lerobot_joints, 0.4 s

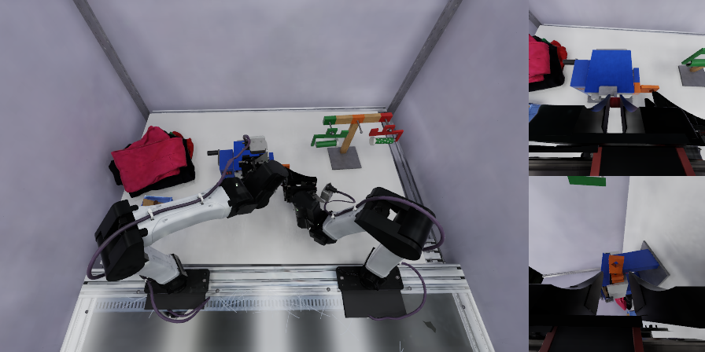R joints 52 97 25 57 48 101, 320 -54 131, 98 7 -17, -17 -1 -98, 50. L joints -58 88 65 -20 -55 -37, 305 49 202, 91 7 -40, 8 -100 0, 18. Camera -114 14 860, 51 1 -86, -1 -100 -2
{"right_j1.pos": 52.4, "right_j2.pos": 97.3, "right_j3.pos": 25.1, "right_j4.pos": 56.8, "right_j5.pos": 48.0, "right_j6.pos": 101.1, "right_grip.pos": 59, "left_j1.pos": -58.2, "left_j2.pos": 88.0, "left_j3.pos": 64.7, "left_j4.pos": -20.2, "left_j5.pos": -54.6, "left_j6.pos": -37.0, "left_grip.pos": 21}

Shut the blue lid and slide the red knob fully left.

{"right_j1.pos": 52.4, "right_j2.pos": 97.3, "right_j3.pos": 25.1, "right_j4.pos": 56.8, "right_j5.pos": 48.0, "right_j6.pos": 101.1, "right_grip.pos": 59, "left_j1.pos": -59.3, "left_j2.pos": 87.9, "left_j3.pos": 61.5, "left_j4.pos": -18.7, "left_j5.pos": -54.4, "left_j6.pos": -38.9, "left_grip.pos": 0}
